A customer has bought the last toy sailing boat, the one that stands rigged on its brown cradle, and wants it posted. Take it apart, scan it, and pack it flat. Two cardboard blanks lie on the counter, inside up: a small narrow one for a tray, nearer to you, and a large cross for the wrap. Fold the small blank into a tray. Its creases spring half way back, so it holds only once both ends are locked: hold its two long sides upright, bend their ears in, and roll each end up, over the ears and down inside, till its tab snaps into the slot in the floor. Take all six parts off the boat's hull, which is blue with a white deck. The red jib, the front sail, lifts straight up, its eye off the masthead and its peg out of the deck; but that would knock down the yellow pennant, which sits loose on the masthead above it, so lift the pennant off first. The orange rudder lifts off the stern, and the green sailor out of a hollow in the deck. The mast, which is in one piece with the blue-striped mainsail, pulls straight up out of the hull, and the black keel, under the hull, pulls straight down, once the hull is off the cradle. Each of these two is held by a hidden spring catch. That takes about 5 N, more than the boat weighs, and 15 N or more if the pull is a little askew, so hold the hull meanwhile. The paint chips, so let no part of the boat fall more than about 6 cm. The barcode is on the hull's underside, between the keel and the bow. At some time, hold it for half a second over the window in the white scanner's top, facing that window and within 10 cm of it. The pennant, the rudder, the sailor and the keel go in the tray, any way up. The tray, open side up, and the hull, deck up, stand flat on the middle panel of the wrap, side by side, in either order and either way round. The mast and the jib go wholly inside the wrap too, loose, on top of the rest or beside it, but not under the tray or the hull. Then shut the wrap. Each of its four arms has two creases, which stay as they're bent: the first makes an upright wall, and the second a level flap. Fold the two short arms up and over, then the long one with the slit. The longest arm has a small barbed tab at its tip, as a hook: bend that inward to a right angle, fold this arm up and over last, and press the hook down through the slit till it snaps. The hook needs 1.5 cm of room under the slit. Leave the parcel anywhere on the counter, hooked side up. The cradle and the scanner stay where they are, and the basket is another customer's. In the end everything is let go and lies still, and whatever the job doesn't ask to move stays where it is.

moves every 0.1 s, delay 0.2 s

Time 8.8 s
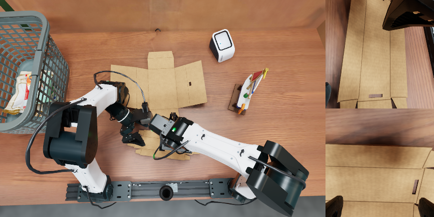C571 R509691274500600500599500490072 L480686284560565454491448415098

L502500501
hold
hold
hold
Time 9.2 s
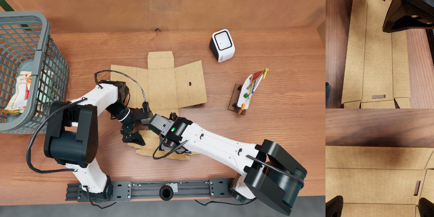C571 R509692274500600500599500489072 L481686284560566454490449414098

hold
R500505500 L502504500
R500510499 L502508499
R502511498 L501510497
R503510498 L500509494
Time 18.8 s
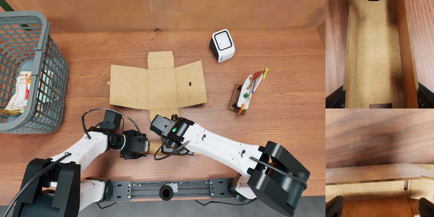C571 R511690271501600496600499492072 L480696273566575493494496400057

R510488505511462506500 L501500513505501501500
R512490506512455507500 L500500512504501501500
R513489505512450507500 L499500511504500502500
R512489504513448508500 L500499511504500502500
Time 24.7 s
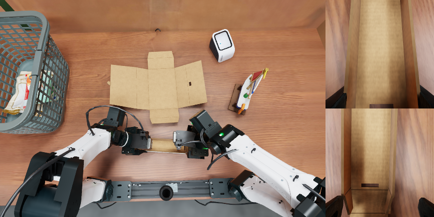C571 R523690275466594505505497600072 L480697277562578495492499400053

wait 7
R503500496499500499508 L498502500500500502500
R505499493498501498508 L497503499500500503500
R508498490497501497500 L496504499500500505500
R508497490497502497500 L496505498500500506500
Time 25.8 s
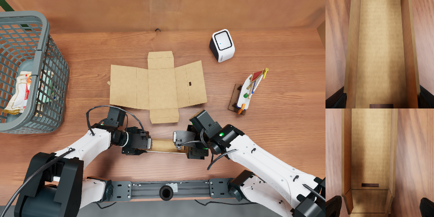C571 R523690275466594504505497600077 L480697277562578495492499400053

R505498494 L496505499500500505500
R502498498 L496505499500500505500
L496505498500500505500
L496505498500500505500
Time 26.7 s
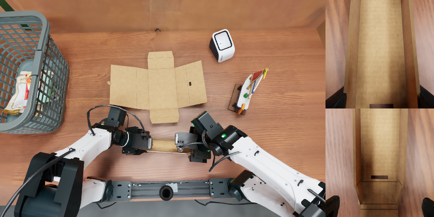C571 R524689273468595503507500600079 L481697277561579494492499400053

R508523491497500496500 L496505498500500504500
R508520491497500496500 L495505498500500504500
R507516491497500497500 L496505498500500504500
R507513492497499497500 L496505498500500504500
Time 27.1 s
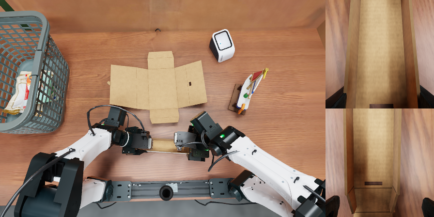C571 R524691274467594505507498600079 L481697277561579495492499400053

R507513492497499497500 L495505498500500504500
R507512492497499497500 L496505498500500504500
R506512492497499497500 L496505498500500504500
R505509494498499497500 L495505498500500504500
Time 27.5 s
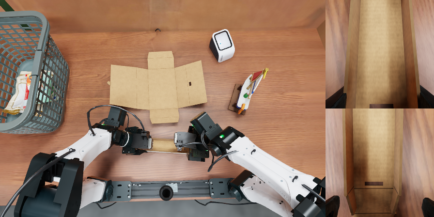C571 R524692274467594504507498600079 L481697277561579495492499400053

R503505497 L495505498500500504500
R501503499 L496505498500500504500
R501502499 L496505498500500504500
L495505498500500504500
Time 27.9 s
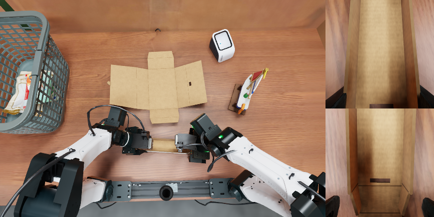C571 R525695272469595502507500600079 L481697277561579495492499400053

L495505498500500503500
L496505498500500503500
L496505498500500503500
R500498501500500501460 L495505498500500503500
R500497501500500501460 L495505498500500503500
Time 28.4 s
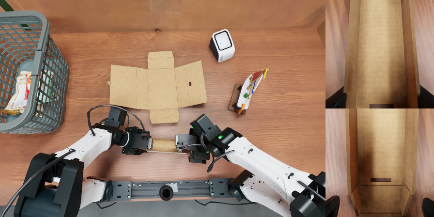C571 R525695272470595502507500600079 L481697277561579495492499400053

R500497501500500501460 L496505498500500503500
R499497501500500501475 L496505498500500503500
R499497501499500501487 L496505498500500503500
R499497501 L495505498500500503500
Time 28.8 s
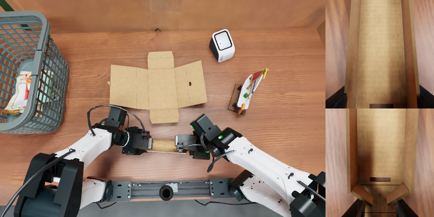C571 R526695272470595502506500600024 L481697277560579495492499400053

R502486501 L495505498500500503500
R504474500 L496505498500500503500
R505469505500506504500 L496505498500500503500
R504469511501511507500 L495505498500500503500
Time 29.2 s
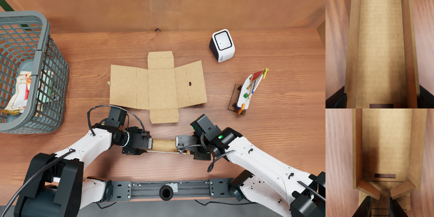C571 R527695271471596500505501600017 L481697277560579495492499400053

R505479509498517506500 L495505498500500503500
R504486507495521506500 L496505498500500503500
R504490506490532506500 L496505498500500503500
R507492505487540507500 L495505498500500503500
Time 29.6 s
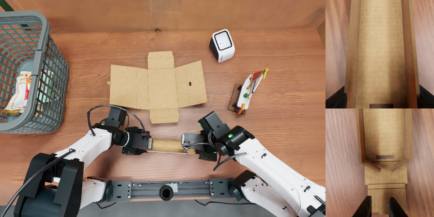C571 R531689270471596499515505599017 L481697277560579495492499400053

R509493503483548507500 L496505498500500503500
R511495500481552508500 L496505498500500503500
R513498497479554508500 L496505498500500503500
R514500496478555508500 L495505498500500503500
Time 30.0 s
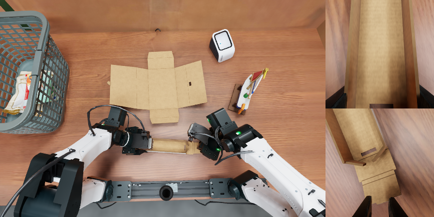C571 R534687272467594500550517585017 L481697277560579495492499400053

R512500496478553507500 L495505498500500503500
R511500496479550507500 L496505498500500503500
R509500497483543506500 L496505498500500503500
R508501497485537506500 L495505498500500503500
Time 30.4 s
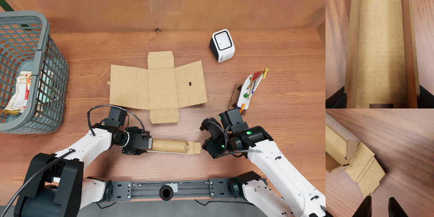C571 R539688272462593501581532549017 L481697277560579495492499400053

R506506497488529505500 L495505498500500503500
R506512497490524504500 L496505498500500503500
R503510497493516503500 L496505498500500503500
R501505499496510502500 L495505498500500503500
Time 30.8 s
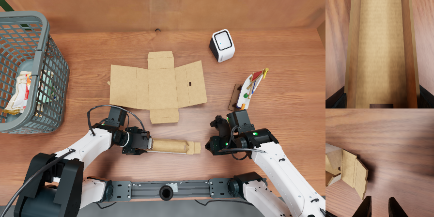C571 R542689271459591502591541507017 L481697277560579495492499400053

R500501500498506502500 L496505498500500503500
R500500501498504502500 L496505498500500503500
R500500501499504502500 L496505498500500503500
R499500501499503502500 L495505498500500503500
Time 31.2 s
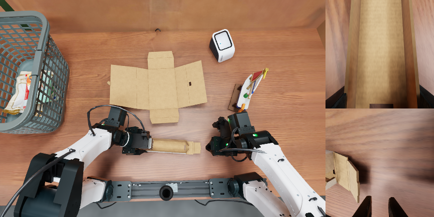C571 R542691271459591502591541499017 L481697277560579495492499400053

L495505498500500503500
L496505498500500503500
L496505498500500503500
L495505498500500503500
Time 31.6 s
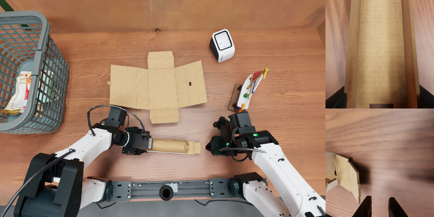C571 R542691271457590503590543496017 L481697277560579495492499400053

L496505498500500503500
L496505498500500503500
L495505498500500503500
R498506500500500500505 L495505498500500503500
R495511501500500500505 L496505498500500503500
R488511499499500502500 L496505498500500503500
R481508497498500504500 L496505498500500503500
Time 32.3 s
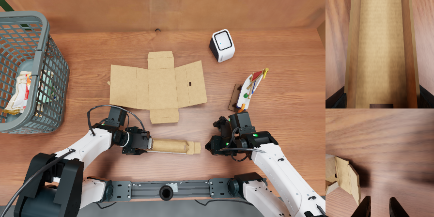C571 R542692272457590504590543495019 L481697277560579495492499400053

R476502497498499508500 L495505498500500503500
R475499496498500512500 L495505498500500503500
R478494496499500517500 L496505498500500503500
R481490495498499522500 L496505498500500503500
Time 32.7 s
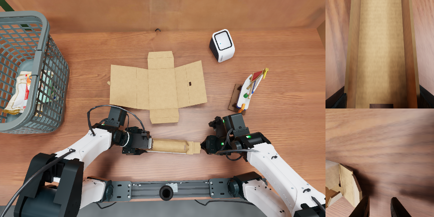C571 R537694273452588506588548496021 L481697277560579495492499400053

R482486495499498525500 L496505498500500503500
R482484497501497527500 L495505498500500503500
R485487496502495520500 L495505498500500503500
R489490496502495512500 L496505498500500503500
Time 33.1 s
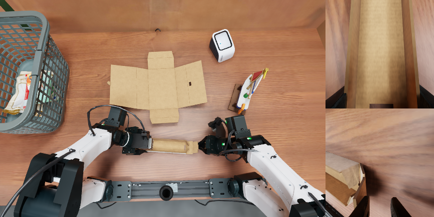C571 R532692273436576506576564492021 L481697277560579495492499400053

R488493498503496507500 L496505498500500503500
R486496500503497504500 L496505498500500503500
R485496499501498503500 L495505498500500503500
R483496497 L495505498500500503500
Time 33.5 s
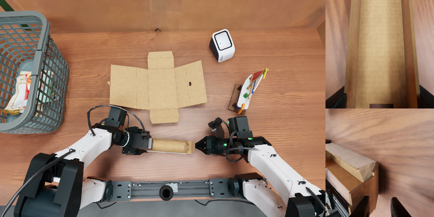C571 R529691273427568506568573495021 L481697277560579495492499400053

R483497498 L496505498500500503500
R484498498 L496505498500500503500
R485499498 L496505498500500503500
R485501497 L496505498500500503500
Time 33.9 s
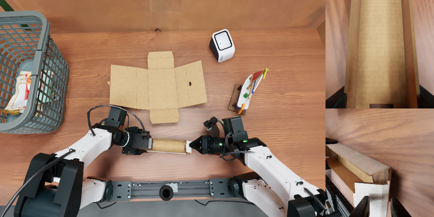C571 R525690273425566506566575498021 L481697277560579495492499400053

R491504496498500497500 L496505498500500503500
R498506496497501496500 L496505498500500503500
R500507497497501489500 L496505498500500503500
R498506497498500482500 L496505498500500503500
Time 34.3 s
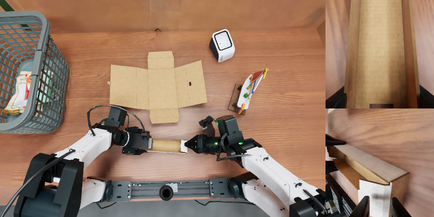C571 R520689273424564506564576497021 L480697277560580495493499400053

R498505501499500476500 L496505498500500503500
R498501510502502474500 L496505498500500503500
R499500512503502473500 L496505498500500503500
R500501512503503472500 L496505498500500503500
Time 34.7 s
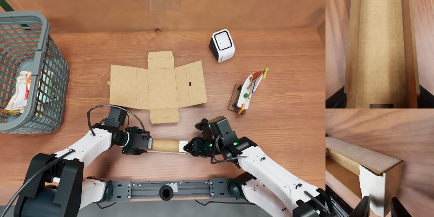C571 R519691270435576500576565495021 L480697277560580495493499400053

R501502512504503472500 L496505498500500503500
R501502512504503472500 L496505498500500503500
R503502512504503472500 L496505498500500503500
R504503512505502472500 L496505498500500503500
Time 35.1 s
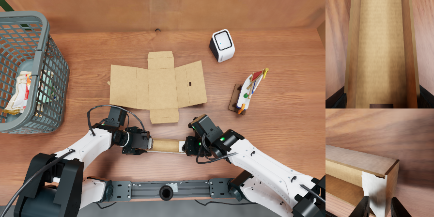C571 R519692270459591497591541495021 L480697277560580495493499400053

R505502512506502473500 L496505498500500503500
R505502512506501473500 L496505498500500503500
R504500511506501481500 L496505498500500503500
R503499511506501488500 L496505498500500503500
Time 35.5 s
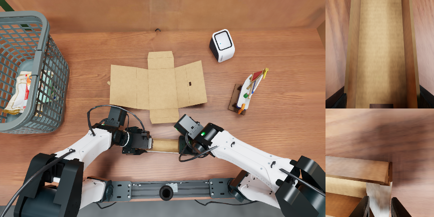C571 R520694270485599495599515494021 L480697277560580495493499400053

R503496510506500494500 L496505498500500503500
R501496509506500495500 L496505498500500503500
R501496509506499496500 L496505498500500503500
R501496509506499496500 L496505498500500503500
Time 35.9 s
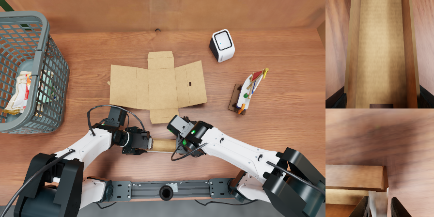C571 R520696270495600496600505493021 L480697277560580495493499400053

R501496507504499496500 L496505498500500503500
R500497505503499498500 L496505498500500503500
R500499503 L496505498500500503500
L496505498500500503500
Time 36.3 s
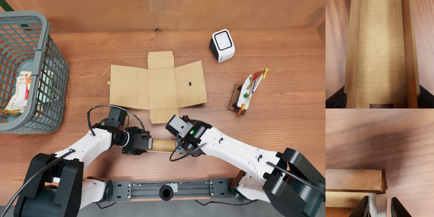C571 R521695272498600499600502493021 L480697277560580495493499400053

L496505498500500503500
L496505498500500503500
L496505498500500503500
R500500500500500500487 L496505498500500503500
R500500499500500500487 L496505498500500503500
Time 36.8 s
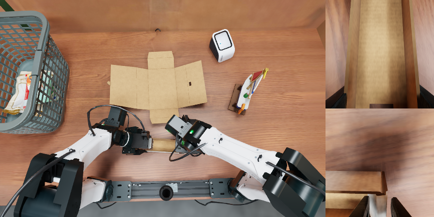C571 R521695273499600500600501494021 L480697277560580495493499400053

R500500499500500500493 L496505498500500503500
L496505498500500503500
L496505498
L496505498
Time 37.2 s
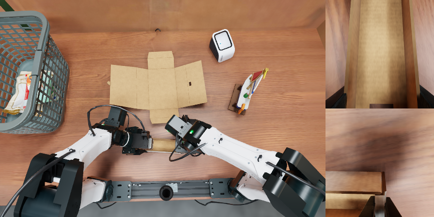C571 R521695273499600501600501494009 L481697277560580495493499400053

L496505498
L496505498
L497503499500500502500
L499500500500500500500
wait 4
R501502499499500497500 L499501500500500500519
R501503498499500493500 L499501500500500500519
R501503499499500494500 L499496499500500500510
R499503501500500497500 L500492498
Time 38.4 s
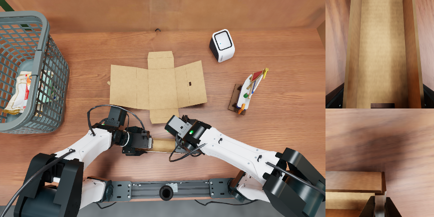C571 R521695273499600501600501494009 L480697277560580495493499400061

R499503501 L496492500501500506500
R500503501 L493491503502500511500
R500503500 L492491506504499515500
R500503500 L491491508504498516500
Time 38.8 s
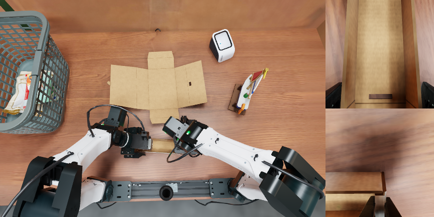C571 R521695272503600501600497494009 L478697276555584494492497400071

R500503500 L491490509505497517500
R501502500 L492490511505497517500
R501502500 L497490511505497510500
R501502500 L503489512505497502500
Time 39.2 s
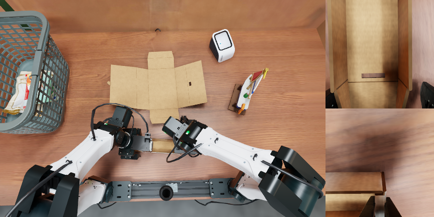C571 R521695272504600501600496494009 L474697274537593493492496400071

R501502500 L507489510504498497500
R501502500 L510489508503499495500
R501502500 L512488507503499494500
R501502500 L512488507502499493500
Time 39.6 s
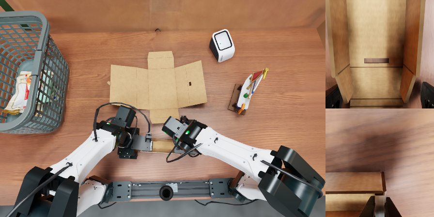C571 R521695272504600501600496494009 L470697276524597496494497400071

R501502500 L511490506502500493500
R501502500 L510493503501500494500
R501502500 L507496500500500496500
R501502500 L505497499499500497500
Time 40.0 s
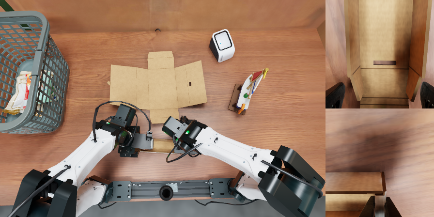C571 R521695272504600501600496494009 L471696277525597498494500400071

R501502500 L503499499
R501502500
R501502500
R501502500
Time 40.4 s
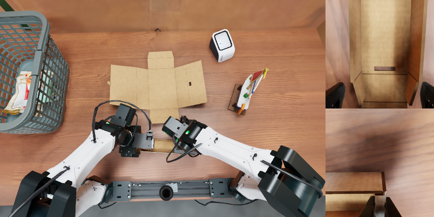C571 R521695272504600501600496494009 L473694277529596498495500400071

R501502500
R501502500 L499500499500501501460
R501502500 L499500497500501501460
R501502500 L499500498500501500466
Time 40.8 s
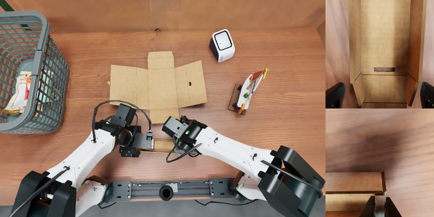C571 R521695272504600501600496494009 L473694277529596498495500400071

R501502499 L500500501501501500484
R501502499 L500500501502501500492
R501502499
R501502499 L497488501
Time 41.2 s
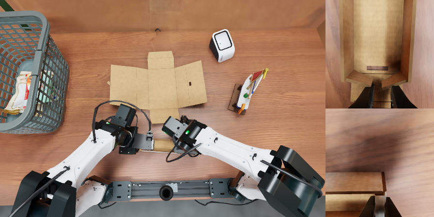C571 R521695272504600501600496493009 L473694276529596496494498400016

R501502499 L494478500
R501502499 L489476503499495500500
R501502499 L487480507498490499500
R501502499 L486489506495484499500
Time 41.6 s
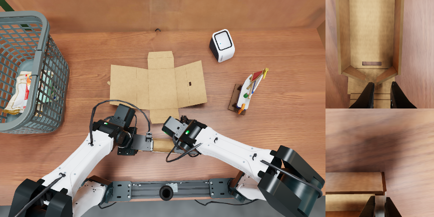C571 R521695272504600501600496493009 L472690275528596496494497400016

R501502499 L489495503493480498500
R501502499 L489498503489470498500
R501502499 L487499503486461497500
R501502499 L485500502482453497500
